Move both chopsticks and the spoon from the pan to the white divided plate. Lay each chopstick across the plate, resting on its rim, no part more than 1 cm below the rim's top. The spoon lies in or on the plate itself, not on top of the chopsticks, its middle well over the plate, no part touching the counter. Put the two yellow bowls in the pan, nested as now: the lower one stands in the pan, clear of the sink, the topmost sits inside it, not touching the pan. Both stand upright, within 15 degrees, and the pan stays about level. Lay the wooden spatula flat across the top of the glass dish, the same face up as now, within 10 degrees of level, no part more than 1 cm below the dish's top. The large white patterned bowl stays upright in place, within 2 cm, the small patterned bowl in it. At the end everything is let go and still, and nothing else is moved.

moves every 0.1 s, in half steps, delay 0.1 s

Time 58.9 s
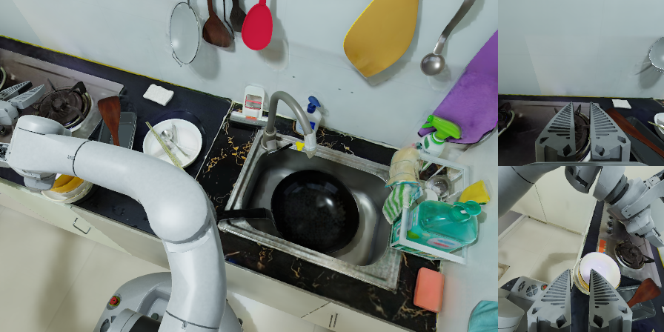C562 R361695347448584519509483598046e475626294 L338694426528538588595500470039e303684271

R496504501
R501504502
R503504503
R503504503
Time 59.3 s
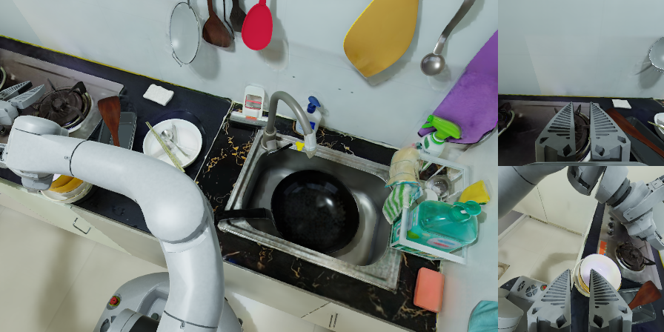C562 R360695346448583519507482598046e475626295 L338694426528538588595500470039e303684271

R503506503
R503504501
hold
hold
hold
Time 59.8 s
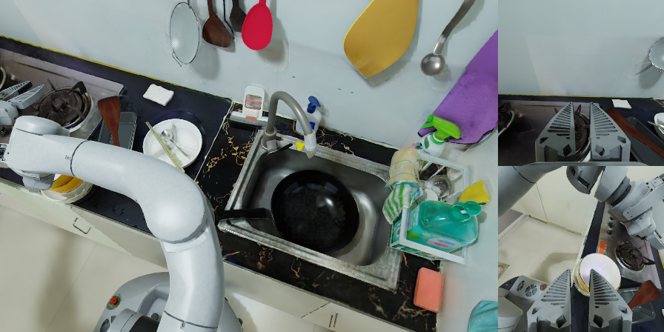C562 R360695347448583519507482598046e474626295 L338694426528538588595500470039e303684271

hold
R493522505499502496500
R487542511498502490500
R483556511498502490500
R481560507499502492500
R482558502
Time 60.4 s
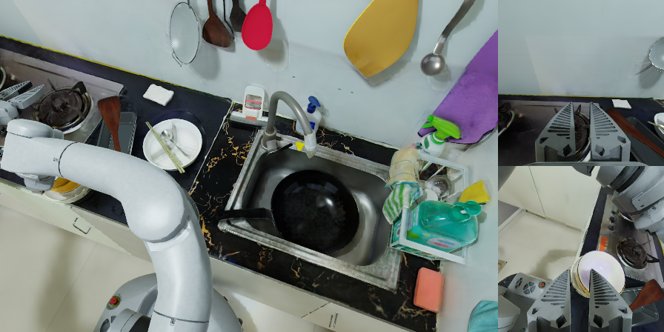C562 R358704349453586520507482598046e468628295 L338694426528538588595500470039e303684271

R481554501
R484554502498500501495
R484554502498500501495e480548497
R486536503498500501484e483538495
